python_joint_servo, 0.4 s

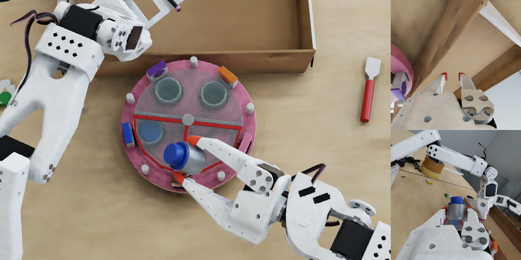R joints -63 -86 85 3 -59, 114 -15 117, 52 85 -11, 77 -41 49, 28. L joints 24 37 -45 62 62, 311 43 57, 52 -25 -82, 76 57 31, 17. Camera -120 -2 700, 42 -3 -91, -4 -100 1
right.servo_j([-1.103, -1.508, 1.486, 0.053, -1.034])
right.gripper.move(0.028)
left.servo_j([0.427, 0.654, -0.794, 1.083, 1.085])
left.gripper.move(0.017)

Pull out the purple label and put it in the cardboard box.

right.gripper.move(0.017)
left.servo_j([0.517, 0.461, -0.826, 1.362, 1.125])
left.gripper.move(0.018)
